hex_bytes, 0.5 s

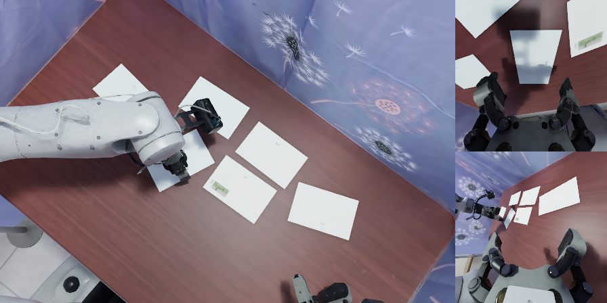R 181 844 -83, -12 37 92, 71 68 -18, 121. L -108 903 171, 3 100 2, 49 1 -87, 110. Camera 956, 1 98 19, 100 -1 0

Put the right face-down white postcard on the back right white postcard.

7B28257D78638058620008008508DD7EE7B3812181
